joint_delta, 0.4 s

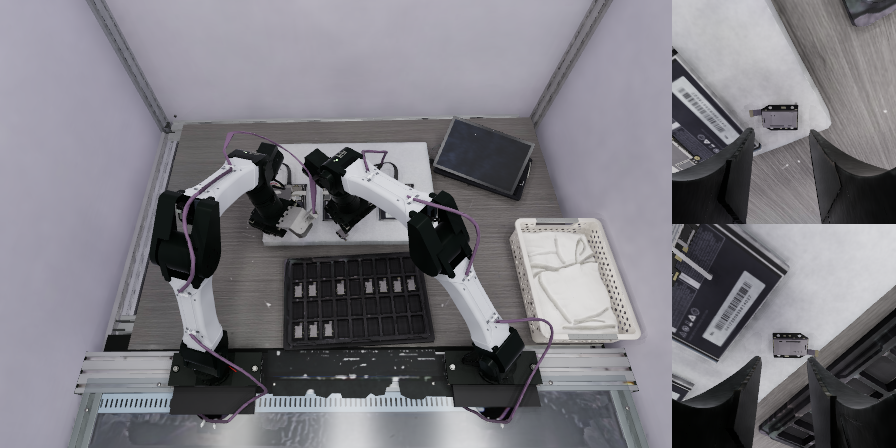R joints 44 138 124 -77 15 96, 348 17 56, 18 -18 -97, -78 -62 -3, 32. L joints -16 113 83 -62 14 103, 349 198 51, -9 -23 -97, -88 47 -3, 41. Camera -168 15 963, 50 2 -87, 0 -100 -2

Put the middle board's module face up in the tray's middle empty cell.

R501507494508500485508 L499514502502499494501
